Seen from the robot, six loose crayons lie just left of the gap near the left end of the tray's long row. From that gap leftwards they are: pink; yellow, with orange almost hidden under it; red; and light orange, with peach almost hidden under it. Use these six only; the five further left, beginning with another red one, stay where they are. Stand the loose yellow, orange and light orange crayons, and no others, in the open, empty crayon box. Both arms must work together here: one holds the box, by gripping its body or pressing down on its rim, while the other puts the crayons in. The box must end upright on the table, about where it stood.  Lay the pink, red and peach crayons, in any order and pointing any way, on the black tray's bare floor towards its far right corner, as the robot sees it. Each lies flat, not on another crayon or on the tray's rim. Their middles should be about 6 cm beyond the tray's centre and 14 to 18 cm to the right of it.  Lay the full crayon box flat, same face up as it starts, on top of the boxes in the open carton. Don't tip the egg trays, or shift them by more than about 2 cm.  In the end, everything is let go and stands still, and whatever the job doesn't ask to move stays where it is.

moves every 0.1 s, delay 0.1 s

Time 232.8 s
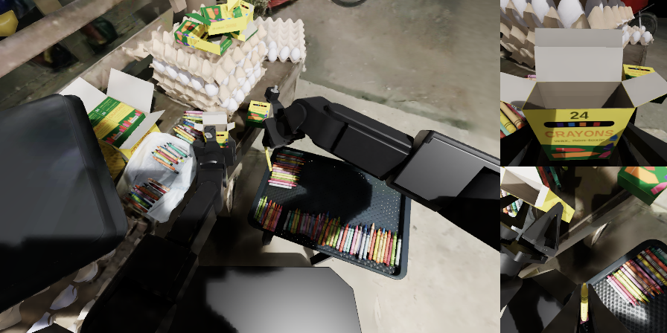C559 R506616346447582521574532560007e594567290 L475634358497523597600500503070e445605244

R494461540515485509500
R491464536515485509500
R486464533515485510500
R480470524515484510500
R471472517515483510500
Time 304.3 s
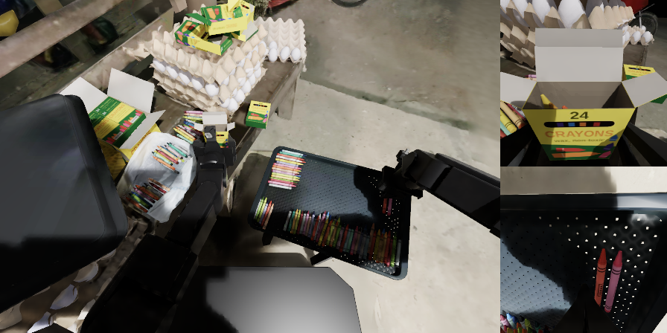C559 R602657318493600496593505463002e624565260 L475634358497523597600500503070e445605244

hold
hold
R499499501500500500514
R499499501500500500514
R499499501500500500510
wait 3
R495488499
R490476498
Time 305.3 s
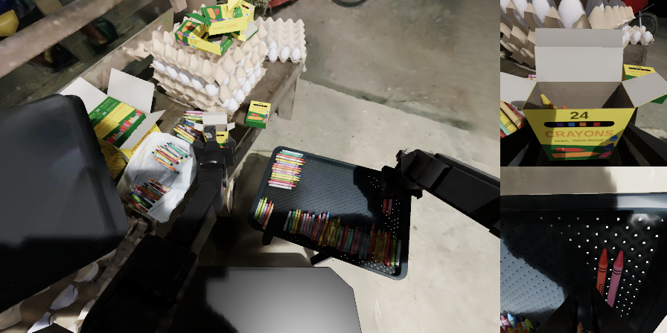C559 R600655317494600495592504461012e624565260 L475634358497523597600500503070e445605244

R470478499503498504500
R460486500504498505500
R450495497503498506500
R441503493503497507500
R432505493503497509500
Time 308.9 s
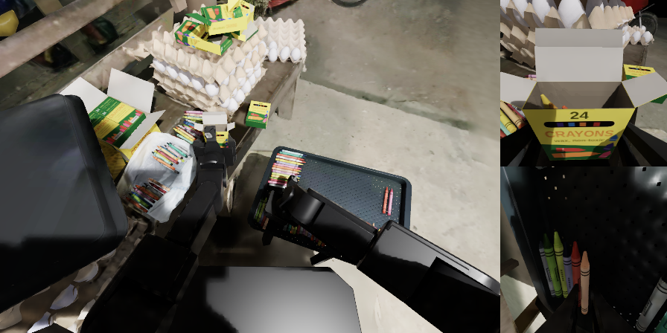C559 R516668305466594508587535466012e585597257 L475634358497523597600500503070e445605244

R501500500
R502500499
R503500499
R503501499500500500495
R504502499500500500495
R504502499500500500495
R505501499500500500495
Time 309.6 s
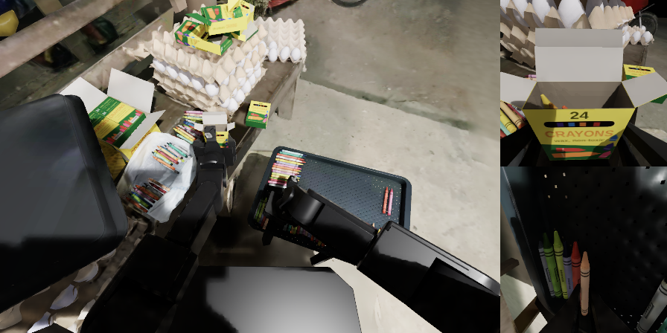C559 R515668305465593508587536467008e585597257 L475634358497523597600500503070e445605244

R505501499500500500495
R504501499500501500495
R503501499499501500506
R502501498
R502501498
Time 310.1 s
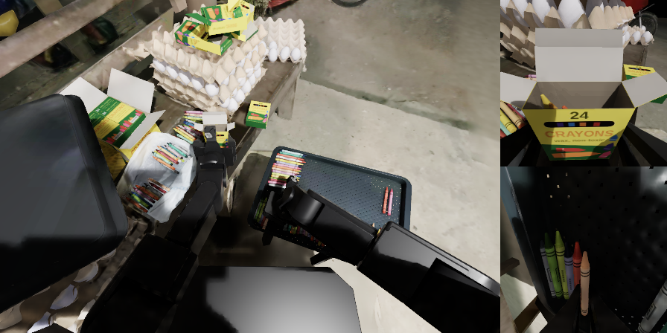C559 R515668305465593508587536467008e585597257 L475634358497523597600500503070e445605244

R501501498
R501501498
R501501498
R501501499
R501501499
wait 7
R504499499
R506498498
R508497497
R510495497
R510495499497500490500
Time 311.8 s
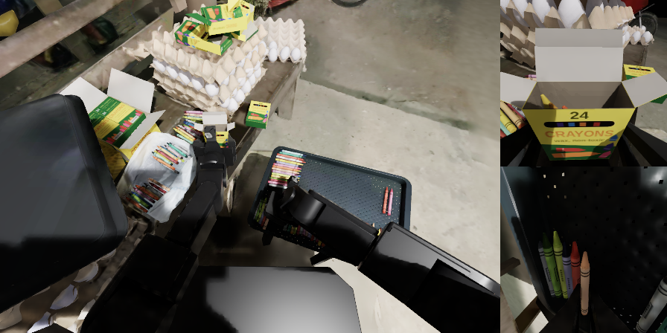C559 R516667304464593508587536466008e584596259 L475634358497523597600500503070e445605244

R508494501494500482500
R501494506495498478500
R500495508495499478500
R497496509496499482500
R497497509497498486500
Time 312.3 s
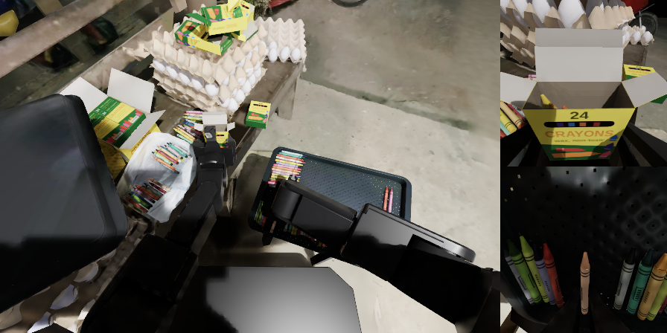C559 R521667302498600492592499461007e577593269 L475634358497523597600500503070e445605244

R497497509500498493500
R498497509502498497500
R498497508503498499500
R498497508503498500500
R498497508503498500500
R498497508503498499500
R498497508503498499500
R498497508503498500500
R499498504503498500514
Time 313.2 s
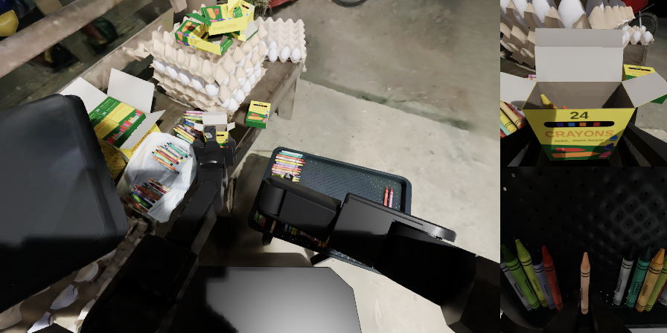C559 R521667302504599489592492461007e572592274 L475634358497523597600500503070e445605244

R500499500503498500512
R498495500502498500507
R494488505503498501500
R494489506503498501500
R494490508503498501500
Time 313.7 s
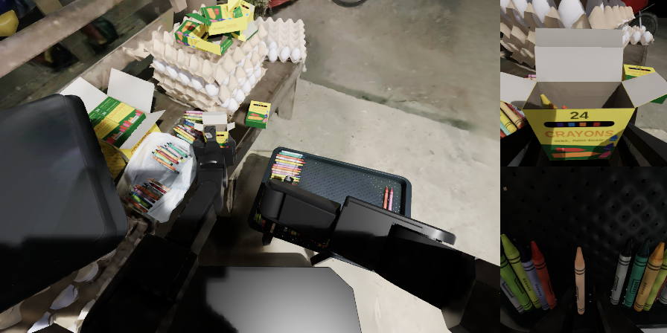C559 R521668300506599489591490461018e572592273 L475634358497523597600500503070e445605244

R495491509503498501500
R494491510504497502500
R494491510504498502500
R494490510504498502500
R496492508503498501500
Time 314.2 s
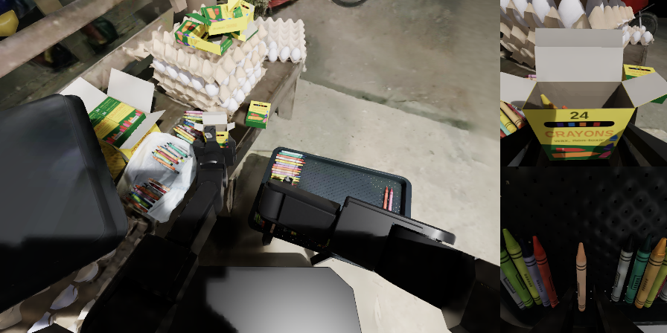C559 R520667300505599489592491462018e572592273 L475634358497523597600500503070e445605244

R498494507
R500496506
R501498502
hold
hold
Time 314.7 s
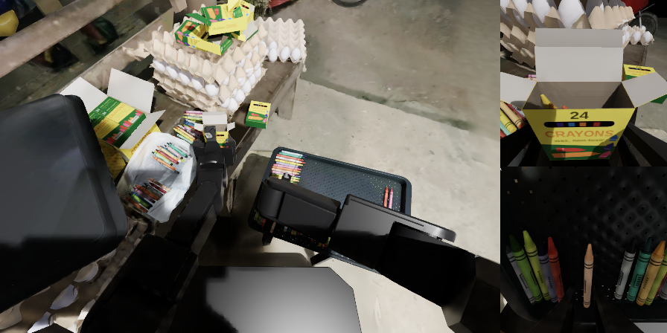C559 R520666302505599491592492462018e572591274 L475634358497523597600500503070e445605244

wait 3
R502500501
R505500501
R506500501
R503502502
R499503502
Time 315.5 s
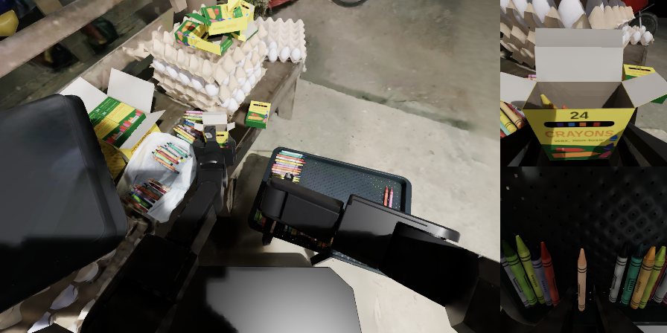C559 R521666302505600492593492463018e573591274 L475634358497523597600500503070e445605244

R500504501
R499505501
R501505500
R501504498
R500503498
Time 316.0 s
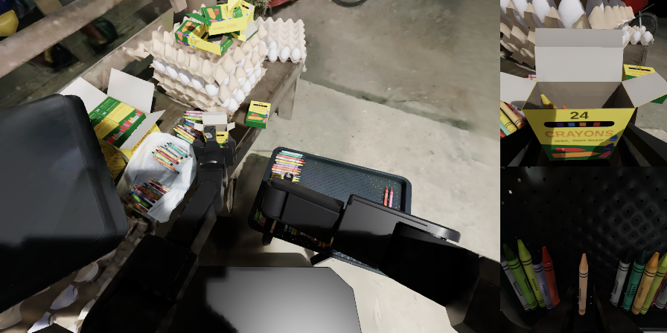C559 R522667303505600492593493464018e573591274 L475634358497523597600500503070e445605244

R500503498
R500503498499501500495
R500503498499501500495
R501501500499501500493
R500501499499501500495
R499500499500501500495e498503496
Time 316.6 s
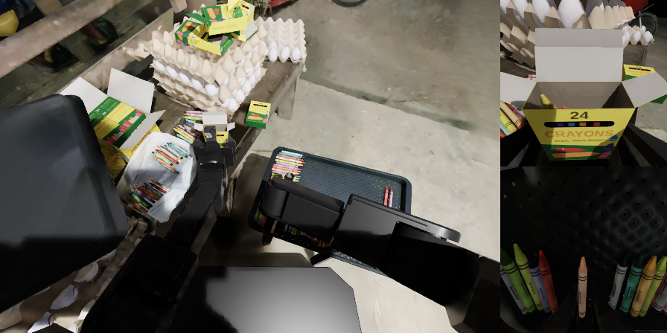C559 R522667303505600492593492463009e573591274 L475634358497523597600500503070e445605244

R498500499500500500495
R496501496499500501495
R495501495499500501495
R497500497499500500495
R498500497499500500495
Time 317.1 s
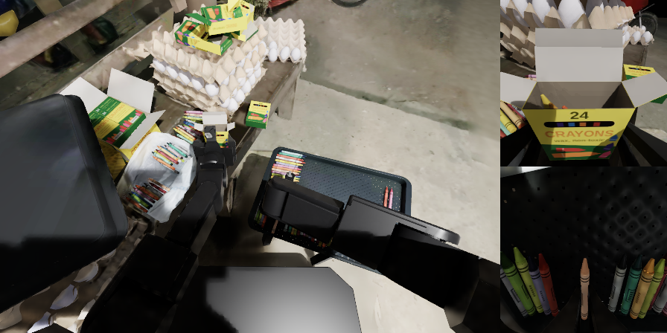C559 R522667303505600493592492462006e573592273 L475634358497523597600500503070e445605244

R499500499500500500506
hold
hold
hold
R500498500
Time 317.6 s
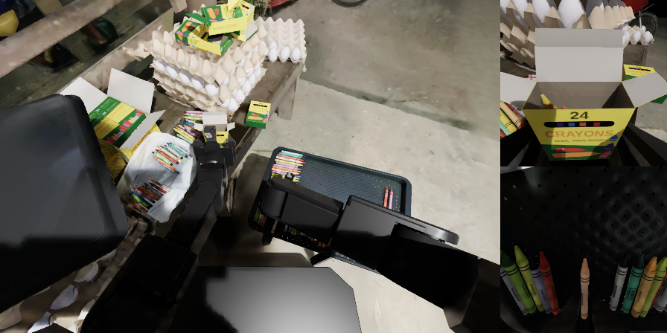C559 R522667303505600492592492462006e573592273 L475634358497523597600500503070e445605244

R501496502
R503492507501500500500
R504488512503500500500
R508483518505501500500
R509477524506500500500
R525469529503499501500
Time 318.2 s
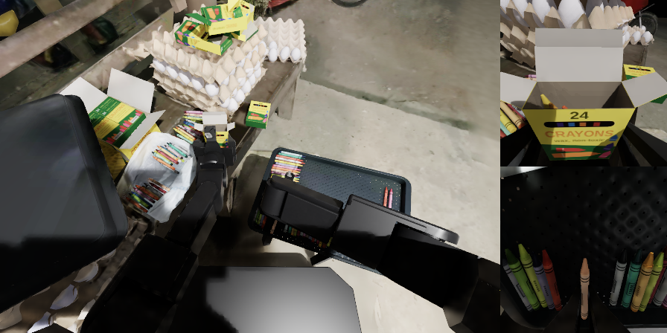C559 R521664304504600492592493461006e576590274 L475634358497523597600500503070e445605244

R544465532501499501500
R560472528502499500500
R560480519502499501500
R557486509501499502500
R558486511503500502500e548483482
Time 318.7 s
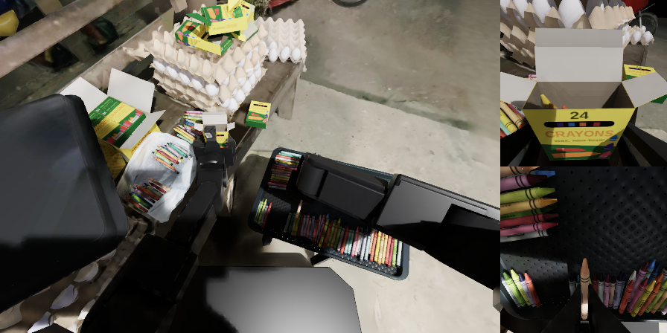C559 R544655313502600492593495464006e594580277 L475634358497523597600500503070e445605244

R560486511503501503500e547482479
R561488509503501502500
R561487508502501502500
R560486510502501502500
R561487509502502502500
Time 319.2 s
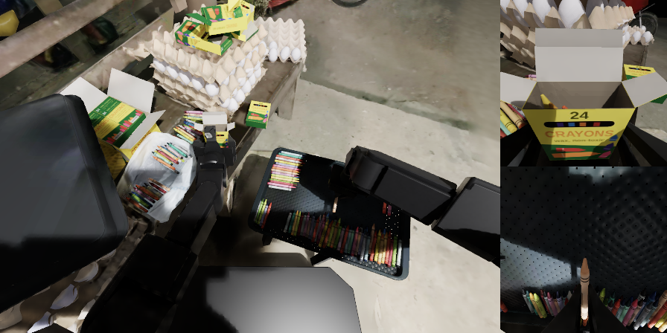C559 R570651316496600494594502465006e613572268 L475634358497523597600500503070e445605244

R563489508502502501500
R562494506501503500500
R558496505501503499500
R547501504500503498500
R541504502500503498500
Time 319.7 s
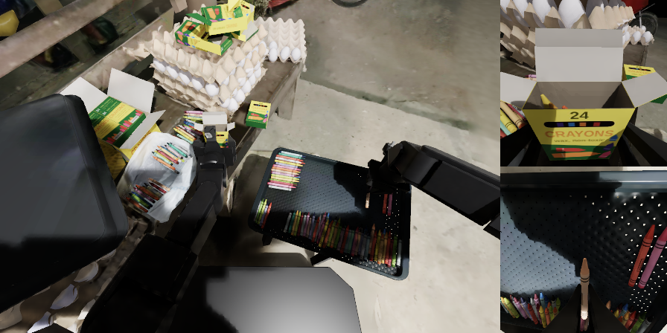C559 R592650318492600496594506466006e623565262 L475634358497523597600500503070e445605244

R530506502500503499500
R526505501501503498500
R520504501501502498500
R515504501
R512504502
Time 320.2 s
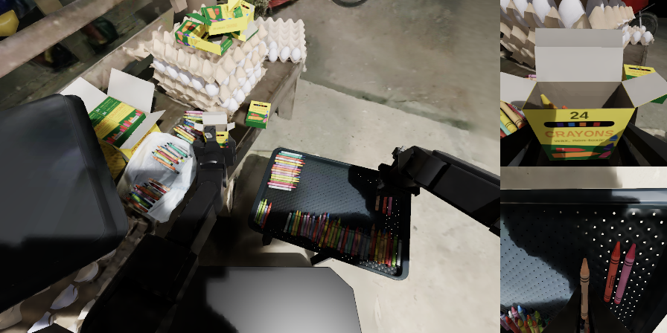C559 R599655318493600496594505465006e624565261 L475634358497523597600500503070e445605244

R510505501
R508502501
R505499502
R502497504
R501496504
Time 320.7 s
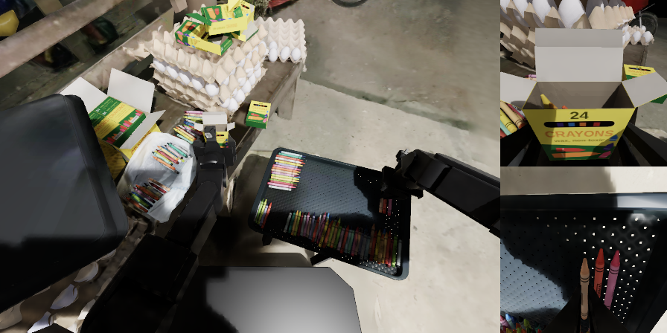C559 R602657317494600495593504464006e624565260 L475634358497523597600500503070e445605244

R501496504
R501496504
R502497503
R502497502
R502497502
R502497502
R501498502
R500498502
hold
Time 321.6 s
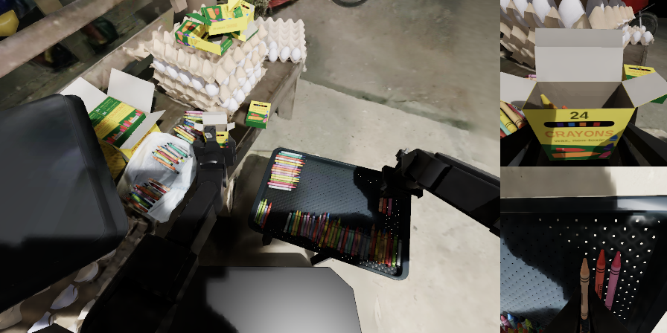C559 R602656318494600496593504464006e624565260 L475634358497523597600500503070e445605244

hold
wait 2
R500499500500500500514 L500499500500500500525
R500499500500500500507 L500499500500500500525
L500499500500500500517
hold
